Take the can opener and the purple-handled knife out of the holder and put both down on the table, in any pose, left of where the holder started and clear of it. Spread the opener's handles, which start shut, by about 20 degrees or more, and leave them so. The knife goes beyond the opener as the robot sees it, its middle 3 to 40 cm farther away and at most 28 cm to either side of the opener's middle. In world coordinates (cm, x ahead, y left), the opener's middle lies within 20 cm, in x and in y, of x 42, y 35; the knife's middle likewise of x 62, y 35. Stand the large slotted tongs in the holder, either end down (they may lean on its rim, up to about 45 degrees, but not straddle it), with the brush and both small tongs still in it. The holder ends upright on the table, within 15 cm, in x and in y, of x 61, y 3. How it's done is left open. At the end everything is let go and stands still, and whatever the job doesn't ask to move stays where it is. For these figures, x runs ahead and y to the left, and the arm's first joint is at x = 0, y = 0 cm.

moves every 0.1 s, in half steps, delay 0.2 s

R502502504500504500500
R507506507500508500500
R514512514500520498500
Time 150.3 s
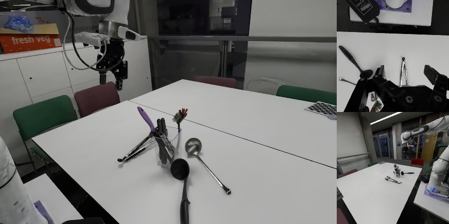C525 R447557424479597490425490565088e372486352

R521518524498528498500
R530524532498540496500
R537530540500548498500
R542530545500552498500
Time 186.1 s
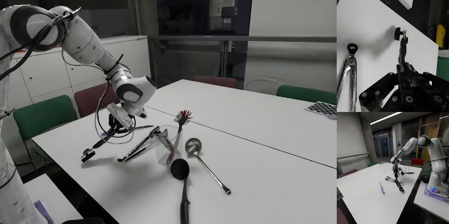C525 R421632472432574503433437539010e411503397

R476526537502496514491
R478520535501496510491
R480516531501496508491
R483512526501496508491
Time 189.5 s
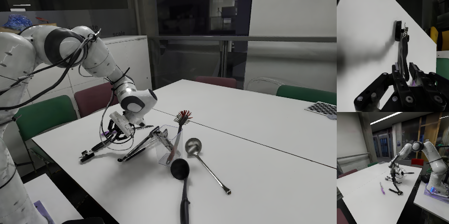C525 R414642482427568502438432538037e417514406

R504490499
R504490499
R504490499
R502492500
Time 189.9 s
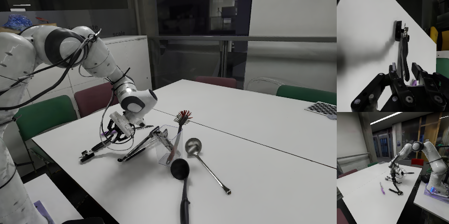C525 R415642482427568502438431538041e417514406

R500494498
R499496496
R499498496
R505494495498500500532
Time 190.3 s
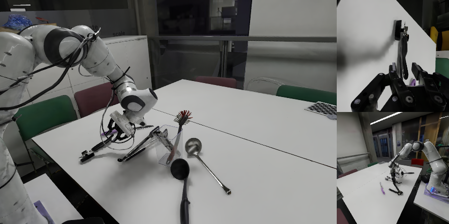C525 R415641482427568503437431537041e417514406

R512488497498500500532
R524476497496502497540
R536468497493502491536
R546460500486506484527
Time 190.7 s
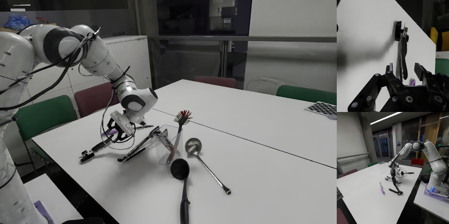C525 R416640482427568502437432536061e417513405

R553456501481508478519
R555458505474510471510
R555464507471510465500
R560472513469510462500
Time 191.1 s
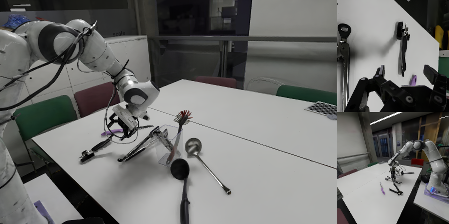C525 R425633481435576498431442543088e415510404

R563478516467512460500
R573484521467512460500
R580488524467512460500
R584494528469512462500
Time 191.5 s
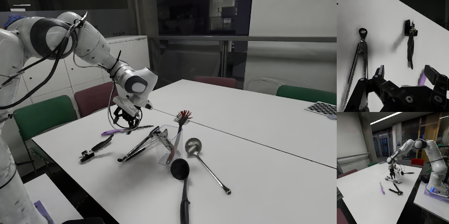C525 R434629483449586490424461552088e412509404

R580504530474512467500
R570514531476510473500
R548520526484508482500
R539522525486506486500
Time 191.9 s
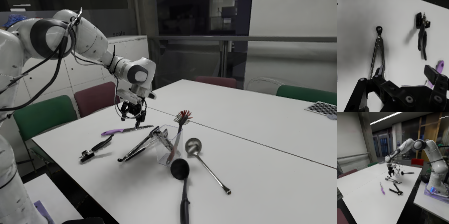C525 R445626484465592480421482558088e410510407

R535520524486506488500
R533518524486506488500
R529516525488504487500
R525516523491504489500
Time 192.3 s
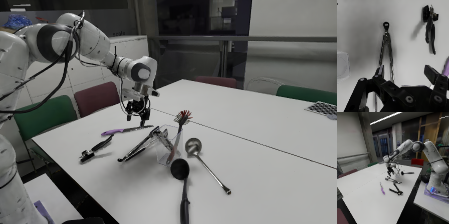C525 R451626486470592476421490561088e411513410

R517516520491504491500
R516516518491504491500
R516516518491504491500
R519518520491504491500
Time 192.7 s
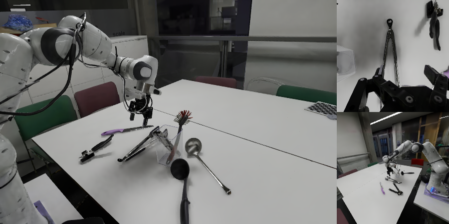C525 R454626487473593474421495562088e411516412

R514518518493502493500
R508518517495502495500
R504518514496502497500
R500516512496502497500
